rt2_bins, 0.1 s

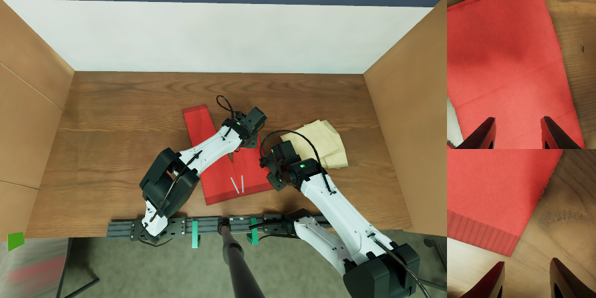R 179 -212 84, 8 -7 -99, 57 -82 10, 32. L 331 -99 88, 23 -27 -93, -14 -96 25, 32. Camera 65 30 785, 32 -4 -95, -3 -100 4

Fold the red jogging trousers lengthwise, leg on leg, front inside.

0 128 128 126 126 129 122 171 132 125 124 127 131 134 171
